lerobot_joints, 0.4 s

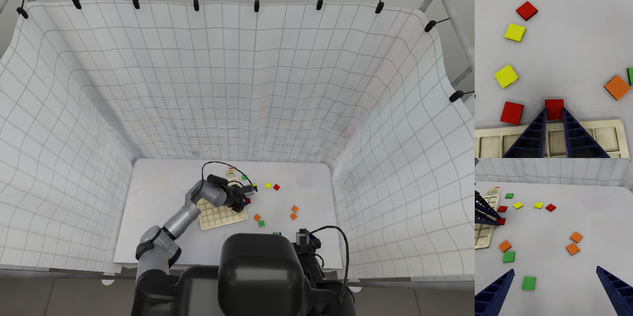R joints 47 -20 15 -143 -7 30 -88, 251 -208 109, 82 14 -56, 15 -99 -2, 103. L joints -41 22 -37 -74 58 60 135, 407 -18 12, 13 -57 -81, -98 -22 0, 22. Camera 58 14 1244, 42 1 -91, 2 -100 0
{"right_j1.pos": 47.1, "right_j2.pos": -20.2, "right_j3.pos": 14.6, "right_j4.pos": -143.1, "right_j5.pos": -7.1, "right_j6.pos": 30.1, "right_j7.pos": -87.9, "right_grip.pos": 100, "left_j1.pos": -40.9, "left_j2.pos": 22.4, "left_j3.pos": -37.1, "left_j4.pos": -74.0, "left_j5.pos": 58.3, "left_j6.pos": 59.6, "left_j7.pos": 134.5, "left_grip.pos": 21}

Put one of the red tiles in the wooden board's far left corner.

{"right_j1.pos": 47.1, "right_j2.pos": -20.2, "right_j3.pos": 14.6, "right_j4.pos": -143.1, "right_j5.pos": -7.1, "right_j6.pos": 30.1, "right_j7.pos": -87.9, "right_grip.pos": 100, "left_j1.pos": -37.7, "left_j2.pos": 26.6, "left_j3.pos": -35.4, "left_j4.pos": -85.3, "left_j5.pos": 53.4, "left_j6.pos": 62.4, "left_j7.pos": 121.6, "left_grip.pos": 11}
